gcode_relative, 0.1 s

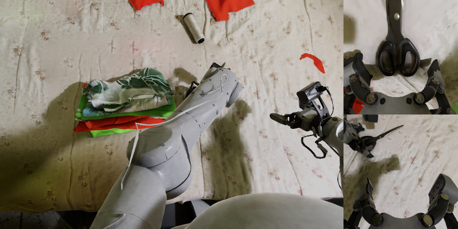R 384 -312 153, 66 35 -66, 47 -88 1, 120. L 444 -92 0, 16 -10 -98, -56 -83 0, 121. Camera 148 198 854, 28 -19 -94, -6 -98 18

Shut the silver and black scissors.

T2 G91 G1 X-0.2 Y1.9 Z2.6 A0.5 B0.3 C0.1 S81.1
